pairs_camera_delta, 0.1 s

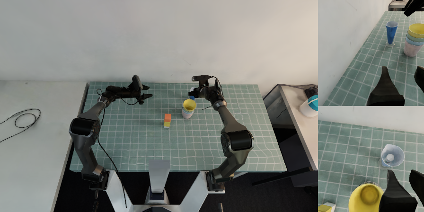R 224 -78 1022, -6 -6 100, 99 -12 6, 26. L -58 -79 1005, 82 -6 56, 34 85 -40, 45. Camera 1022, 0 -51 -86

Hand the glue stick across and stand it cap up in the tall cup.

R: position x=+3 y=+9 z=-14 rotation rx=-0.3 ry=+0.1 rz=+0.1 grip=-1 | L: position x=+0 y=+0 z=+0 rotation rx=+0.0 ry=-0.1 rz=+0.1 grip=+1
